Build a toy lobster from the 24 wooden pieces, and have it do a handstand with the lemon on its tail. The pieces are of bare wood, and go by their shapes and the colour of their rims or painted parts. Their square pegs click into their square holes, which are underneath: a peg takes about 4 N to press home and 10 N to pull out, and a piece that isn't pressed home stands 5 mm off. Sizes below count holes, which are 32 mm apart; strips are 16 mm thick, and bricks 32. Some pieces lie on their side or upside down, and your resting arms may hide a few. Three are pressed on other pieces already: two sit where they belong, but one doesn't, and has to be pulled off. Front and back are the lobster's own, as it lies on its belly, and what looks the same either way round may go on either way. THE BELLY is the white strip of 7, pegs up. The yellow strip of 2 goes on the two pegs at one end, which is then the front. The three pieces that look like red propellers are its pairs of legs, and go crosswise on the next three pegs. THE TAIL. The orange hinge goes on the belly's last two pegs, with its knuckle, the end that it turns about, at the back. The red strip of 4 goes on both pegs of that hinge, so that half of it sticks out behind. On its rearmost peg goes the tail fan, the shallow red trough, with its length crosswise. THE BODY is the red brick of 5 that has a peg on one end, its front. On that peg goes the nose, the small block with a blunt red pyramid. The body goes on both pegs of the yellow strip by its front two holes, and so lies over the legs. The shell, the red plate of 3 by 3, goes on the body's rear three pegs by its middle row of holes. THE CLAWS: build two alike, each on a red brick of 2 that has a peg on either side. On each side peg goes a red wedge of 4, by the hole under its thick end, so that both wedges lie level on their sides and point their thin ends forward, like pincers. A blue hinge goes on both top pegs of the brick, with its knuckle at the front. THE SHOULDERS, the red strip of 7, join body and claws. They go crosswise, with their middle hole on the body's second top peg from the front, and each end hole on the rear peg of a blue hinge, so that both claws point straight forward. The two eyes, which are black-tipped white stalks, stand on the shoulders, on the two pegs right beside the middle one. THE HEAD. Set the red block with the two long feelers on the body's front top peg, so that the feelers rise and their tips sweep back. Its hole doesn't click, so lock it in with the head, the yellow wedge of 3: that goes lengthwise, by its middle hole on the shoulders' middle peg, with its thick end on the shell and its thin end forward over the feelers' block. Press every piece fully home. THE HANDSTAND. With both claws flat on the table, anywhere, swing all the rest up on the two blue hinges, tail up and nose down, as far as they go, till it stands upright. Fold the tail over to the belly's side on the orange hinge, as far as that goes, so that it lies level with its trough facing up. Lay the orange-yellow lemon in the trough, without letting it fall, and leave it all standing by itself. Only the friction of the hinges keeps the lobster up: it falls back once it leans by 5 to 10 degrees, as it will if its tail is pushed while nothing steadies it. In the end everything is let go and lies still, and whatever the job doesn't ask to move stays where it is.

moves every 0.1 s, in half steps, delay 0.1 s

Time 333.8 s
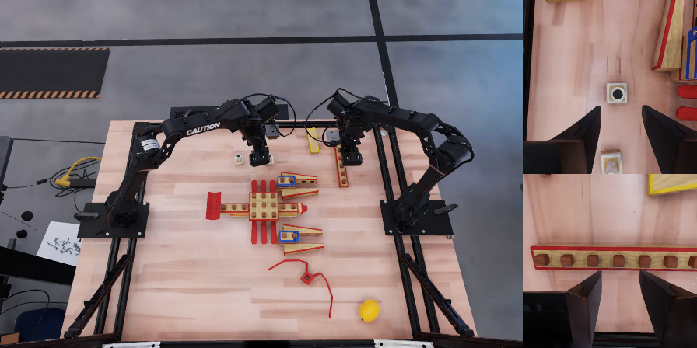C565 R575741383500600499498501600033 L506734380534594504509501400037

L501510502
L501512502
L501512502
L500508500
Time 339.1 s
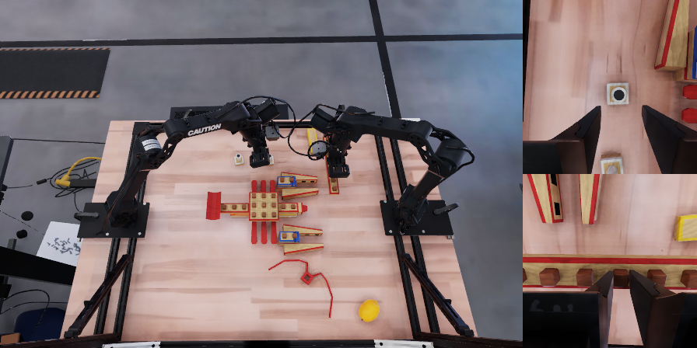C565 R562738371500600499497501600013 L507736380534594503508501400037

R483494486
R480492481
R477492480
R477492480
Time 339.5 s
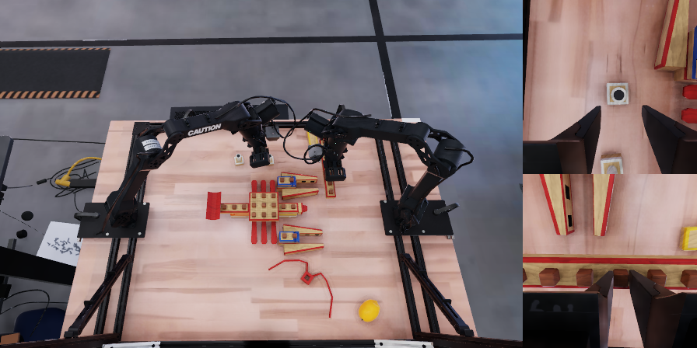C565 R559737367500600499497501600013 L507736380534594503508501400037

R480492481
R480492481
R480492481
R486494490
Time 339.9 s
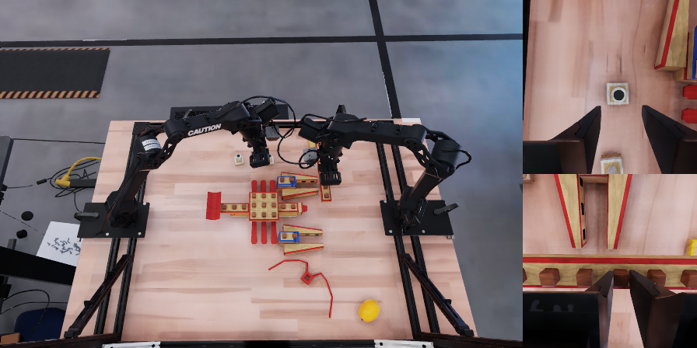C565 R554736363500600499497501600013 L507736380534594503508501400037

R486494488
R483494484
R478492482
R480492481
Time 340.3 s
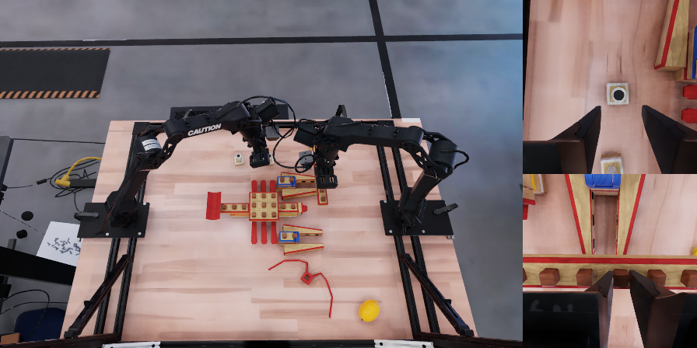C565 R551735360500600499497501600013 L507736380534594503508501400037

R477492480
R479492479
R480492481
R480492481499502502490
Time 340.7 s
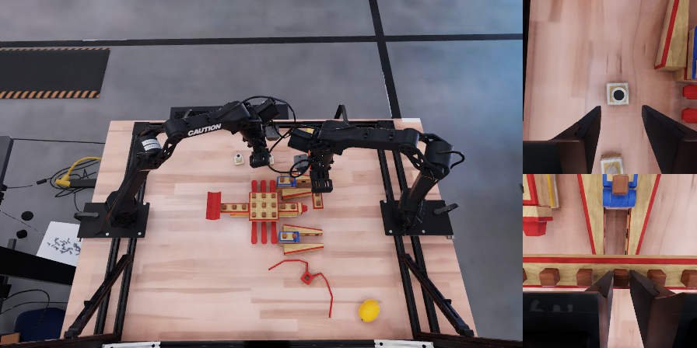C565 R547733356500600499497501600013 L507736380534594503508501400037

R486496490
R486494490
R483492484
R477490480
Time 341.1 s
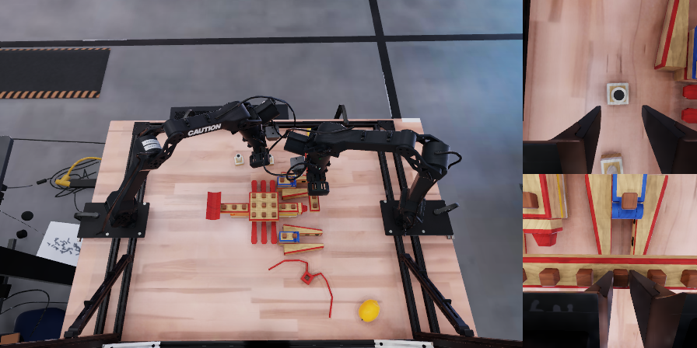C565 R544732354500600499497501600013 L507736380534594503508501400037

R478492482
R480492481
R479492479
R477492480
